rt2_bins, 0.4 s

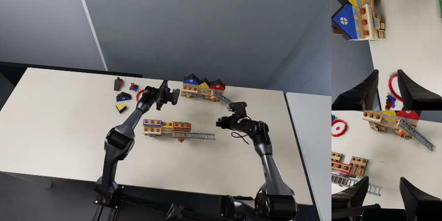R 346 -218 247, 57 25 -78, 24 -96 -14, 55. L 502 80 183, 56 -25 -79, -78 15 -61, 32. Camera -120 43 1056, 51 3 -86, 10 -99 3

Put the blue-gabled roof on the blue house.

0 128 128 128 128 128 128 110 144 149 113 85 150 156 173
